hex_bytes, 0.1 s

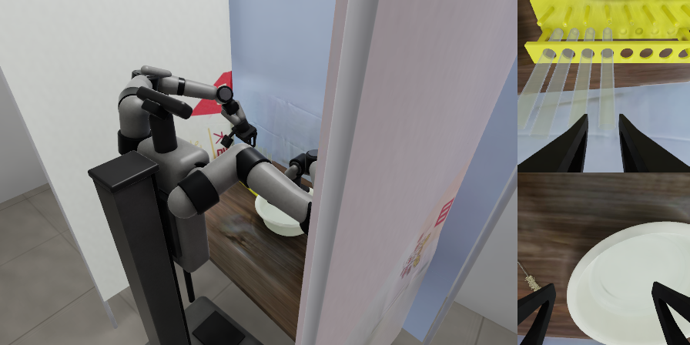R 112 742 871, 2 100 -1, -74 2 67, 89. L -32 687 1219, 33 92 22, -57 1 82, 28. Camera 909, 0 56 83, 100 0 0

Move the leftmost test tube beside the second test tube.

8008008008008008000337FA801810800800800AEF
